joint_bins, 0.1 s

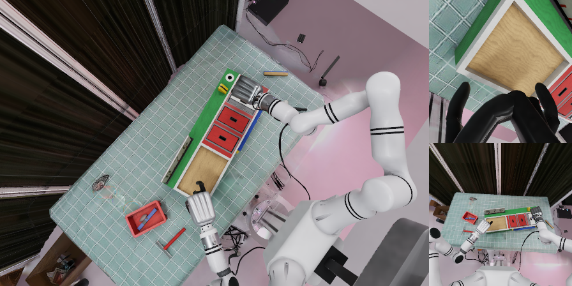R joints 51 -61 29 -110 9 56 -94, 476 -302 173, 0 0 -100, 99 17 0, 35, tips -23 90 124, -43 117 151, -31 77 82, -45 76 74, -65 69 67. L joints -64 -83 17 -121 53 92 56, 366 107 166, 13 -35 -93, 73 -60 33, 83, tips 26 79 135, 43 149 147, 39 79 96, 49 70 65, 58 73 48. Camera 351 26 1123, 10 -11 -99, -77 -63 -1

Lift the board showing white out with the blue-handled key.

128 127 127 128 128 128 129 0 128 128 128 128 128 128 128 128 128 128 128 128 128 128 128 128 128 128 128 128 128 128 227 128 128 128 128 128 128 128 128 128 128 128 128 128 128 128
